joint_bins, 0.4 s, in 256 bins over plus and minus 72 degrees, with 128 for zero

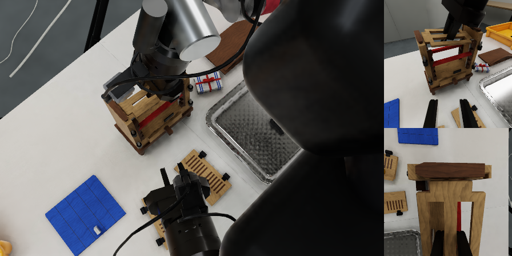R joints -79 -38 49 -99 -58 86 -106, 403 -7 219, 22 23 -95, 97 -8 21, 13. L joints -35 62 -87 -139 -58 70 -1, 240 79 208, 87 -45 -19, -46 -89 1, 24. Camera 106 162 884, 24 -24 -94, -71 -71 0

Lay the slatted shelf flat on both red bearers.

120 136 135 136 131 138 130 0 128 128 128 128 128 128 128 145
